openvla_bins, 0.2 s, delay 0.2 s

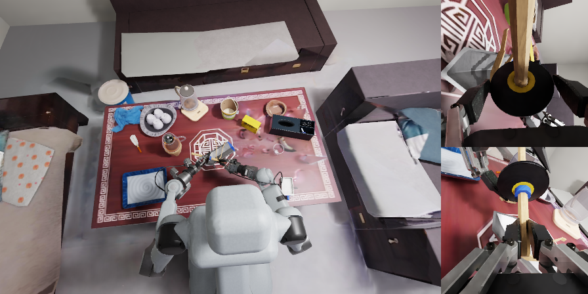R -12 84 1297, -83 -29 47, 28 -95 -9, 14. L -78 63 1286, 58 -50 64, 34 -57 -75, 80. Camera 1411, 0 -37 -93

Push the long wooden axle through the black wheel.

128 128 128 128 128 128 0 128 128 127 129 129 128 243
